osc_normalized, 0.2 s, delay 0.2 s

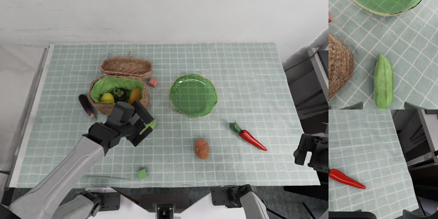R 145 -495 208, 45 -35 -82, -27 -93 25, 74. L 283 115 89, 29 -42 -86, -80 -60 2, 72. Camera 149 0 755, 33 -1 -94, -4 -100 0

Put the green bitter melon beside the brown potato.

[0.000, 0.000, 0.000, 0.000, 0.000, 0.000, -0.99, 0.000, -0.004, -0.009, 0.002, 0.003, 0.001, -0.95]
